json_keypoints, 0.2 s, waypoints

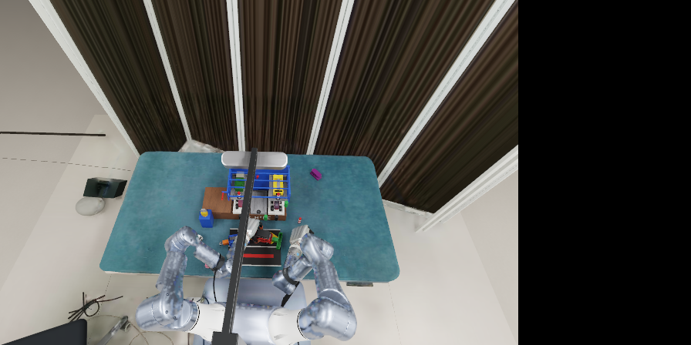R 371 -236 32, 0 -25 -97, 100 3 0, 74, tips -27 82 123, -39 143 135, -34 77 77, -48 82 64, -65 80 58. L 390 -14 37, -7 -48 -87, 99 -17 1, 41, tips -5 95 121, 12 127 148, 13 82 72, 32 78 72, 49 80 66. Camera -93 -35 1273, 56 3 -82, 5 -100 0
{"right": {"points": [370.4, -205.7, 148.2, 324.0, -236.9, 32.1, 417.5, -234.3, 31.8], "thumb": [-27.0, 82.5, 122.8], "index": [-38.7, 143.3, 135.0], "middle": [-34.3, 77.5, 77.0], "ring": [-47.6, 81.6, 64.5], "little": [-65.2, 80.3, 58.1]}, "left": {"points": [398.8, 44.0, 141.2, 420.3, -19.3, 37.0, 360.1, -8.8, 36.1], "thumb": [-4.7, 95.4, 120.5], "index": [11.8, 126.9, 147.8], "middle": [13.1, 81.7, 71.5], "ring": [32.4, 78.5, 72.2], "little": [49.3, 80.1, 65.6]}}

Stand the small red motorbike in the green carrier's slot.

{"right": {"points": [370.1, -207.5, 148.2, 324.7, -239.5, 32.3, 416.7, -237.5, 32.2]}, "left": {"points": [398.6, 43.9, 141.1, 413.1, -18.2, 36.8, 366.9, -10.2, 36.2], "thumb": [-4.6, 95.1, 120.9], "index": [11.8, 126.7, 147.7]}}
